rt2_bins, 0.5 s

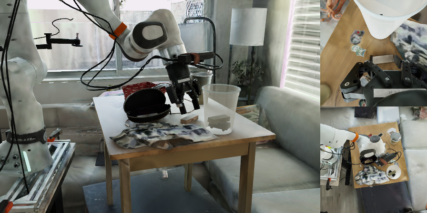R 567 -67 41, 28 -29 -92, -77 -64 -3, 66. Camera 389 -972 327, 8 95 -29, 100 -8 0

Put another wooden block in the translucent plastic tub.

0 117 129 135 174 133 72 116
